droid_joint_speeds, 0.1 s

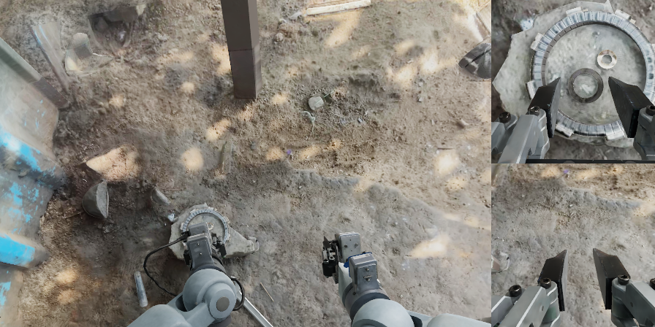R joints -38 24 -59 118 73 2 47, 330 -210 182, 61 11 -78, 17 -99 0, 24. L joints 65 -74 19 -89 -61 14 -63, 353 77 60, 49 13 -86, 26 -97 0, 43. Camera 178 -25 1222, 30 0 -96, -1 -100 0

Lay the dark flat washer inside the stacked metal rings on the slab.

[0.00, 0.00, 0.00, 0.00, 0.00, 0.00, 0.00, 0.76, 0.02, 0.04, -0.03, -0.26, -0.04, 0.12, -0.18, 0.57]
